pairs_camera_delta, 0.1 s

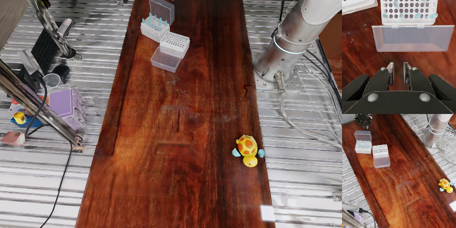R 4 -534 885, 1 44 90, -81 -52 27, 16. Camera 691, 0 -45 -89

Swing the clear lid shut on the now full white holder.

position x=-1 y=+7 z=+13 rotation rx=-0.4 ry=-0.1 rz=+0.0
